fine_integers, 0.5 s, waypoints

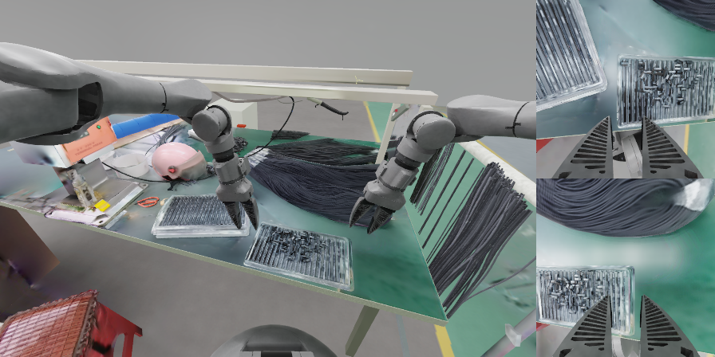R 377 -268 120, 6 21 -98, -27 -94 -22, 50. L 381 91 120, -5 -20 -98, -26 -94 21, 49. Base. Camera -117 23 617, 84 0 -54, 0 -100 0
37670,-26818,12032,-28929,4012,-464,4956,38131,9144,11973,29057,-3980,-350,4898,0,0,0

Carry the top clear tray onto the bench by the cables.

37588,-27001,11914,-28982,4016,-447,5048,38174,9390,11885,29119,-4007,-336,4998,12,5,2
